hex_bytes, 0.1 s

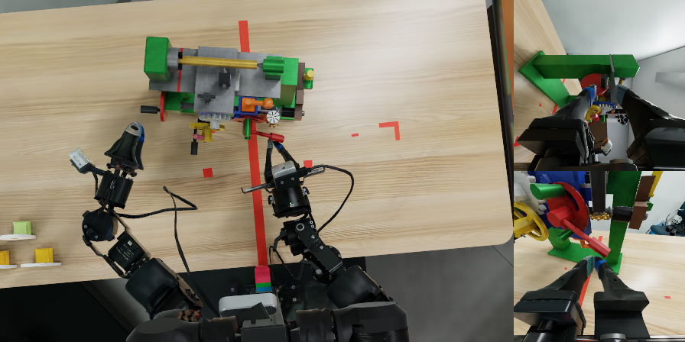R 30 1345 171, -27 19 94, 96 1 27, 0. L -225 1268 188, 33 0 94, 2 -100 0, 31. Camera 1470, 0 100 8, 100 0 0

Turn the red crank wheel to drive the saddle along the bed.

8047FD800800800800FFF8017FC7FF800800800A95
